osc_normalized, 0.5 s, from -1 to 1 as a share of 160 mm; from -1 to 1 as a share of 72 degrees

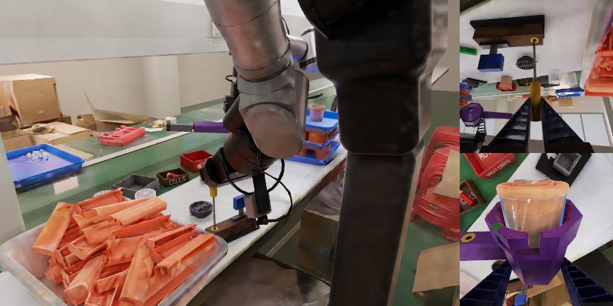R 341 -15 168, 7 8 -99, -65 -75 -10, 68. L 207 289 147, 66 -24 -71, 34 94 -1, 16. Camera -192 761 439, 57 -75 -34, -80 -60 -1

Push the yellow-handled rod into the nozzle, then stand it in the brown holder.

[0.000, 0.000, 0.000, 0.000, 0.000, 0.000, 0.49, -0.001, 0.000, -0.123, 0.000, 0.000, 0.000, 1.00]
